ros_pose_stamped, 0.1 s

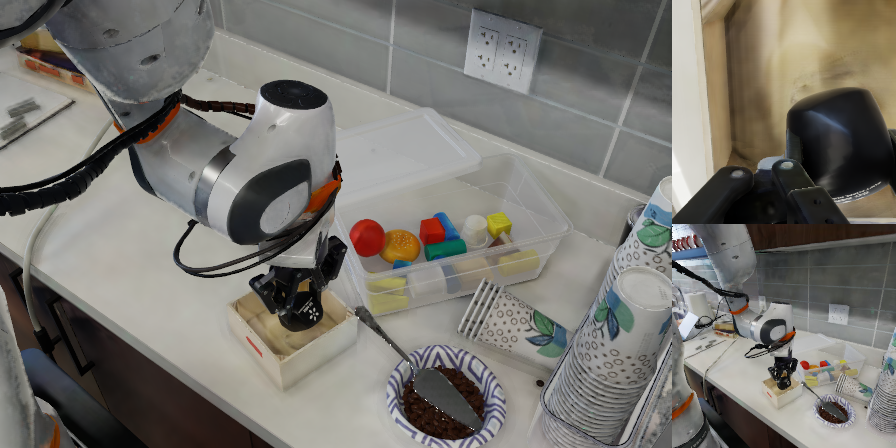R 386 -4 77, -2 3 -100, 97 -24 -3, 44. Camera -32 -404 797, 56 45 -70, 63 -78 0
pose: {position: {x: 0.3862, y: -0.0044, z: 0.0772}, orientation: {x: -0.786, y: -0.618, z: 0.000, w: 0.017}}
gripper: {position: 0.0438}

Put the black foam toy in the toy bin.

pose: {position: {x: 0.3960, y: -0.0104, z: 0.1714}, orientation: {x: -0.783, y: -0.622, z: -0.003, w: -0.003}}
gripper: {position: 0.0041}
